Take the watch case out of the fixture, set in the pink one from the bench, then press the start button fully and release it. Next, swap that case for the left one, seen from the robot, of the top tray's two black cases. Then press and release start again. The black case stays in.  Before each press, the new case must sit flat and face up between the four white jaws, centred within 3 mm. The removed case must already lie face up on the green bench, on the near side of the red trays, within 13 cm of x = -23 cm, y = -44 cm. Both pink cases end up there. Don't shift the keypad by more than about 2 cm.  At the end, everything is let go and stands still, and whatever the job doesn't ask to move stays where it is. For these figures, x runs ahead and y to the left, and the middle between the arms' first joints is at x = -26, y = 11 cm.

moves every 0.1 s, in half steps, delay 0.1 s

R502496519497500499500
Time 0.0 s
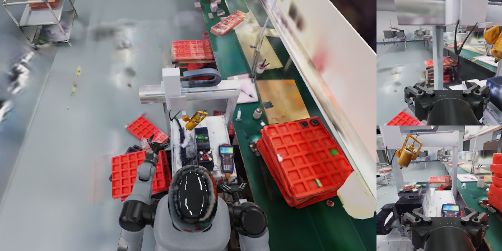C558 R561814362490529595599503510102e574759208 L455810428519526595598501480102e429804267

R503490538496500500500
R506470578493500499500e554574553
R509464605488500498500e563606586
R501448628492496497494
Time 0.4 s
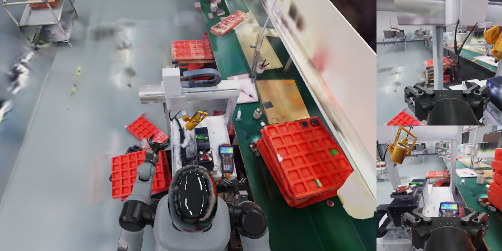C558 R562814372491537592600503508102e579769216 L455810428519526595598501480102e429804267

R505446637490498498494
R507444641490500498493
R509446642489500496500e701522733
R505454637486496493494e746438760
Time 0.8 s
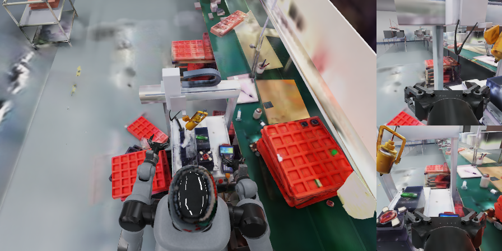C558 R563806398491546588600505508095e593790247 L455810428519526595598501480102e429804267

R510464638479496487495e710394773
R507464628474498485493e646380761
R506462613474502485495e586378729
R485466565477502486492e538402673
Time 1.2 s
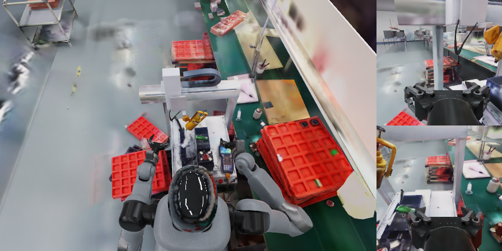C558 R560801420490560579599505509088e625778292 L455810428519526595598501480102e429804267

R468474527480502489494
R438490472480500494482
R419500435477500497484e475490572
R407504407480498500490e473494559
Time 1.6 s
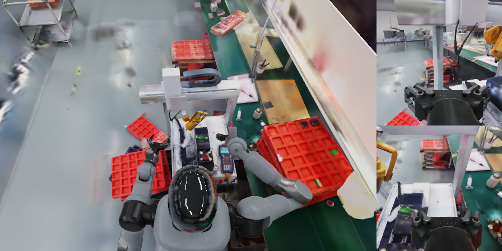C558 R553798420496574567600500506073e627766318 L455810428519526595598501480102e429804267

R413504400484500498500
R413512394482498499500
R423508403486498497500
R447502423489498496500e487362591
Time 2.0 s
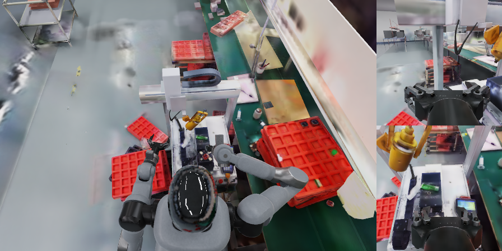C558 R535801399496583556600502504067e624755333 L455810428519526595598501480102e429804267

R455504437491496495500e472392576
R471500458494498496500
R476502469
R488500483e486474519
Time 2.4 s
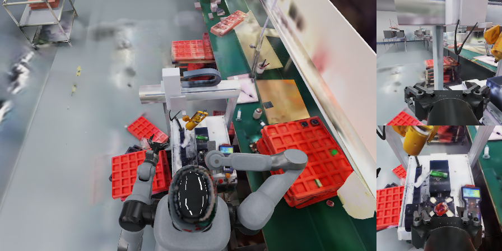C558 R527802388497586551600500505067e620737346 L455810428519526595598501480102e429804267

R494500492e494478511
hold
hold
hold
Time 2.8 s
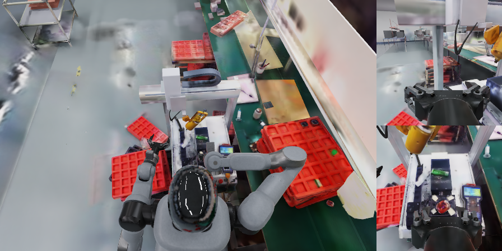C558 R526802386497586551600500505067e619734348 L455810428519526595598501480102e429804267

hold
R501512506500498500490
R500524515500498500490
R507536521497498499493e501478502
R508538523e500470504
R513532520
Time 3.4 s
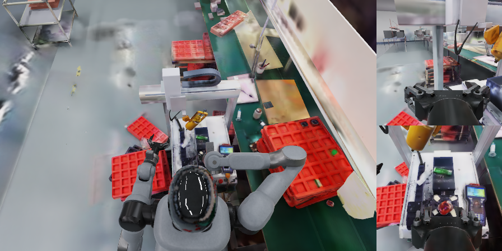C558 R525807389495587550600501508057e619733348 L455810428519526595598501480102e429804267

R507530512501500497500
R502524504
R501520502e495476509
R501512502500500500466e495474509
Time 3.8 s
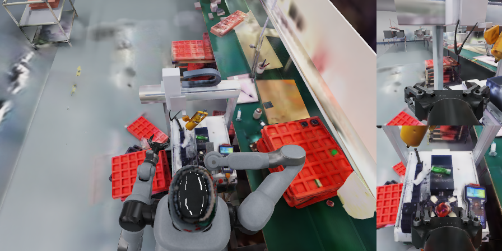C558 R526812390496587550600500508057e619732348 L455810428519526595598501480102e429804267

R506502504502500499466
R503500503500500500477
R503500501500500500480
R503500501500500500480
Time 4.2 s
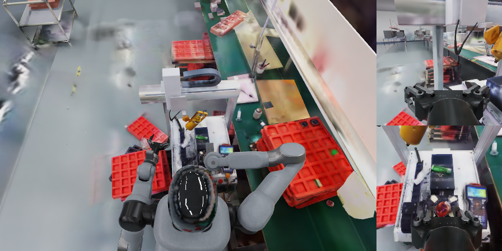C558 R526813391496587550600500508044e618729349 L455810428519526595598501480102e429804267

R503500501500500500480
R503482501
R501466502
R523460497
R545468489500502500490e536456463
